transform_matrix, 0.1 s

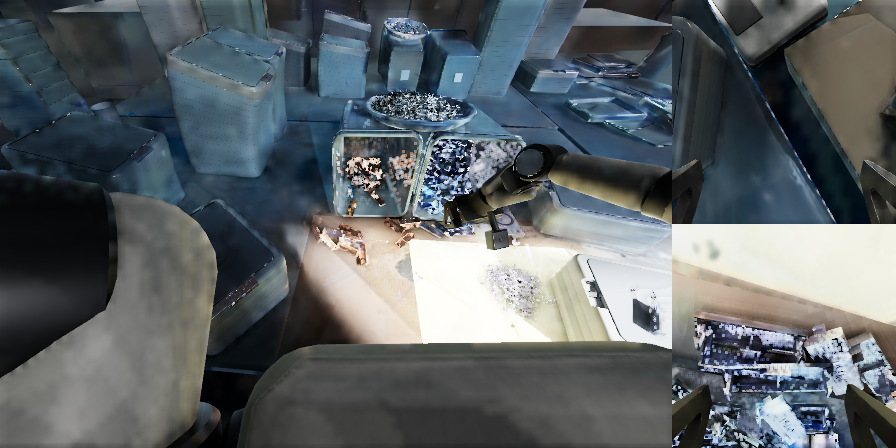R 529 -268 40, 34 8 -94, -24 97 0, 76. L 194 480 302, -21 -31 -93, -82 58 0, 89. Base. Camera 64 61 531, 68 0 -73, -1 -100 -1
right matrix: -0.909 -0.244 0.339 0.529 -0.230 0.970 0.081 -0.268 -0.349 -0.004 -0.937 0.040; gripper: 0.076
left matrix: -0.535 -0.818 -0.211 0.194 -0.759 0.575 -0.306 0.480 0.371 -0.004 -0.929 0.302; gripper: 0.089
base: 0.000 0.000 0.000

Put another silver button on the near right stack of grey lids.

right matrix: -0.909 -0.244 0.339 0.529 -0.231 0.970 0.081 -0.268 -0.348 -0.005 -0.937 0.037; gripper: 0.077
left matrix: -0.535 -0.818 -0.209 0.194 -0.759 0.575 -0.306 0.480 0.371 -0.005 -0.929 0.301
